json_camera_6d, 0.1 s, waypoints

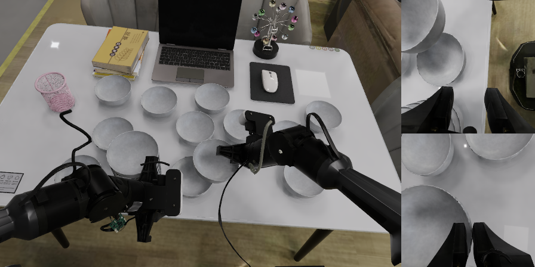R 94 65 651, -29 22 93, 95 17 26, 6. L -78 143 578, 36 26 90, -5 97 -26, 34. Camera 691, 7 -55 -83
{"right": {"position": [0.094, 0.065, 0.651], "rotation": [0.103, -0.961, 0.257, 0.950, 0.171, 0.260], "gripper": 0.006}, "left": {"position": [-0.078, 0.143, 0.578], "rotation": [0.933, -0.046, -0.357, -0.051, 0.965, -0.256], "gripper": 0.034}}

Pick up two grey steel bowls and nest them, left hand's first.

{"right": {"position": [0.046, 0.075, 0.665], "rotation": [-0.066, -0.971, 0.228, 0.945, 0.012, 0.326], "gripper": 0.000}, "left": {"position": [-0.174, 0.155, 0.568], "rotation": [0.948, -0.099, -0.303, 0.005, 0.955, -0.296], "gripper": 0.034}}
